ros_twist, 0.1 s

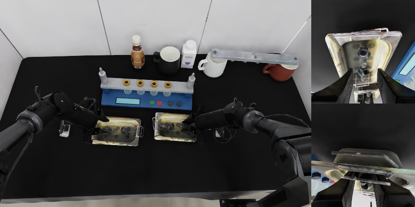R 303 -159 22, 21 56 -80, -97 21 -10, 27. L 303 136 70, 7 -45 -89, 99 -8 12, 38. Camera -1 -10 755, 49 -5 -87, -7 -100 2

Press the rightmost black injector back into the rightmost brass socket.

right_twist: {linear: {x: -0.016, y: -0.003, z: 0.085}, angular: {x: -0.28, y: 0.11, z: -0.05}}
right_gripper: {position: 0.000}
left_twist: {linear: {x: 0.000, y: 0.000, z: 0.000}, angular: {x: 0.00, y: 0.00, z: 0.00}}
left_gripper: {position: 0.039}
